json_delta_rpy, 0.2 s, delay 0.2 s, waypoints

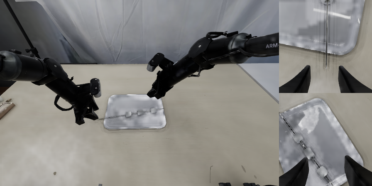R 343 -58 128, 25 54 -80, 90 -43 0, 51. L 282 174 62, 8 -33 -94, -98 -19 -1, 36. Camera -15 -4 459, 71 0 -70, -1 -100 -1

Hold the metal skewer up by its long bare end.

{"right": {"position": {"x": -2.0, "y": 2.0, "z": 0.0}, "rotation": {"roll": 0.0, "pitch": 0.1, "yaw": 0.1}, "grip": 0.51}, "left": {"position": {"x": -1.3, "y": -3.4, "z": -0.3}, "rotation": {"roll": -0.3, "pitch": 1.0, "yaw": -0.1}, "grip": 0.36}}
